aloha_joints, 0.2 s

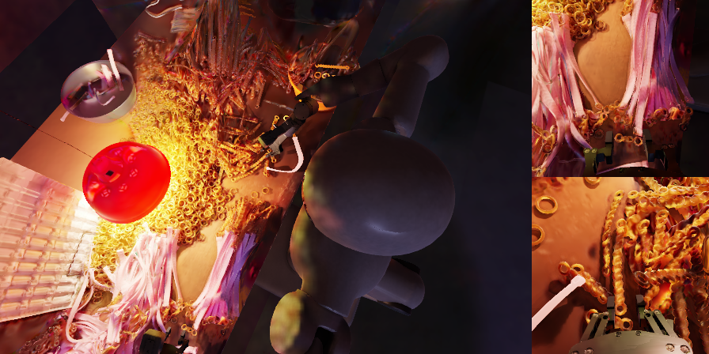R joints 53 92 -94 -117 36 9 20, 323 -259 50, 37 46 -81, 90 -38 20, 25. L joints -23 108 49 -94 -50 -12 -68, 277 417 183, 14 -56 -82, -97 -25 0, 35. Camera 123 155 1014, 15 -31 -94, -90 -44 0
[-0.400, 1.890, 0.857, -1.646, -0.874, -0.215, -1.187, 0.50, 0.931, 1.599, -1.641, -2.044, 0.632, 0.158, 0.347, 0.35]

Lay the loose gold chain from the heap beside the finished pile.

[-0.400, 1.890, 0.857, -1.646, -0.874, -0.215, -1.187, 0.50, 0.919, 1.535, -1.654, -2.037, 0.645, 0.185, 0.288, 0.34]
